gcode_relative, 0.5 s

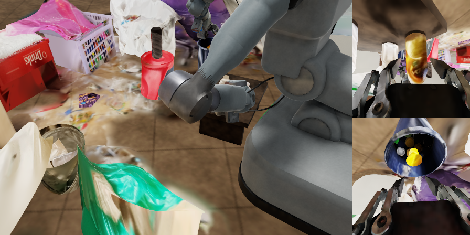R 562 -492 193, 5 -66 -75, 100 9 0, 59. L 291 -11 185, 67 -57 -47, 65 76 1, 76. Camera -255 994 928, 46 -65 -61, -81 -58 0

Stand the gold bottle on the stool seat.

T1 G91 G1 X0.0 Y0.0 Z0.0 A0.0 B0.0 C0.0 S59.0
T2 G91 G1 X-16.3 Y14.4 Z9.8 A0.0 B0.0 C0.0 S78.1
